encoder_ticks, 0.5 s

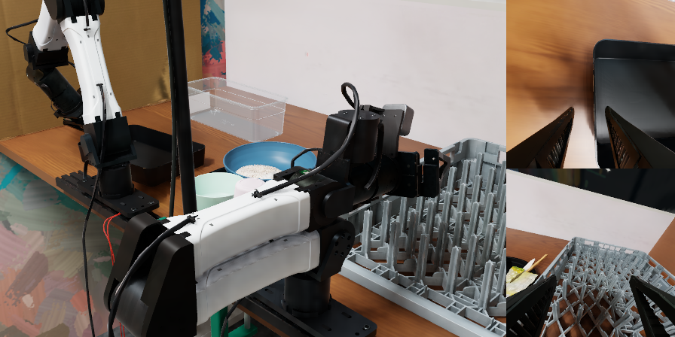R joints -1 0 1 -6 -4 -12, 242 -250 189, 100 2 -9, 3 -98 20, 94. L joints 81 109 65 -44 34 71, 136 568 56, 55 -4 -83, 13 -98 13, 41. Camera -522 -701 546, 63 67 -40, 73 -68 -1
2032,2053,2056,1982,2007,1913,94,2975,3292,2787,1553,2434,2855,41

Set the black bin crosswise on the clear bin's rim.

2032,2053,2056,1982,2007,1913,94,2932,3328,2740,1638,2430,2796,40
